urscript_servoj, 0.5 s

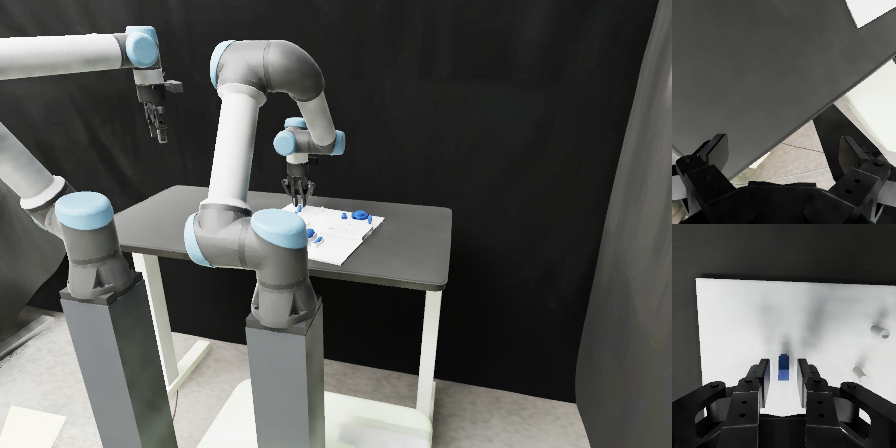R joints -177 -57 96 -129 -90 12, 629 -78 43, 1 0 -100, -15 -99 0, 23. L joints -204 -118 115 -88 -89 18, 330 253 326, 2 1 -100, -67 -74 -3, 85. Camera -807 -576 585, 90 22 -38, 24 -97 -1
servoj([-3.0809, -0.9959, 1.6709, -2.2499, -1.5699, 0.2128]) # right
rq_move(187) # right
servoj([-3.5625, -2.0511, 2.0059, -1.5426, -1.5507, 0.3095]) # left
rq_move(0) # left

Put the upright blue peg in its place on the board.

servoj([-3.0809, -0.9923, 1.6712, -2.2459, -1.5691, 0.2199]) # right
rq_move(254) # right
